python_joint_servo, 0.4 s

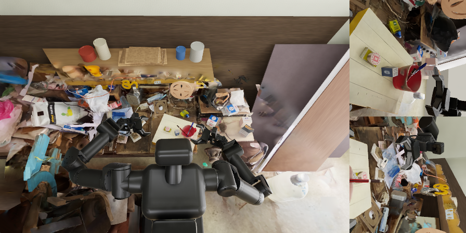R joints 20 -48 6 -119 -37 0 40, 363 -135 187, 42 90 -10, 91 -42 0, 104. L joints -30 67 -48 -110 45 12 -44, 414 144 173, 15 -87 -47, -98 -17 0, 106. Camera -149 12 1321, 49 -3 -87, -2 -100 2
right.servo_j([0.352, -0.834, 0.112, -2.079, -0.638, -0.004, 0.698])
right.gripper.move(0.104)
left.servo_j([-0.522, 1.173, -0.838, -1.927, 0.787, 0.204, -0.760])
left.gripper.move(0.106)

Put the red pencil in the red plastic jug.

right.servo_j([0.345, -0.844, 0.072, -2.038, -0.645, 0.008, 0.739])
right.gripper.move(0.106)
left.gripper.move(0.107)
